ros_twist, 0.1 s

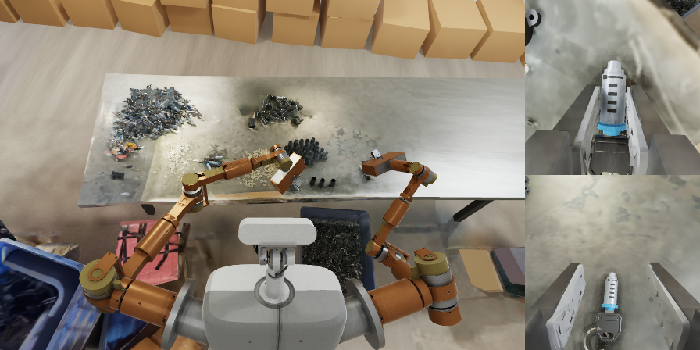R 620 -457 79, 59 28 -76, 43 -90 -1, 32. L 520 -132 26, -5 -34 -94, -74 64 -20, 12. Camera -130 46 1284, 49 -3 -87, -1 -100 2

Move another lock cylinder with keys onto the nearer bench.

right_twist: {linear: {x: 0.000, y: 0.000, z: 0.000}, angular: {x: 0.00, y: 0.00, z: 0.00}}
right_gripper: {position: 0.031}
left_twist: {linear: {x: -0.001, y: 0.000, z: -0.005}, angular: {x: 0.00, y: 0.00, z: 0.00}}
left_gripper: {position: 0.009}
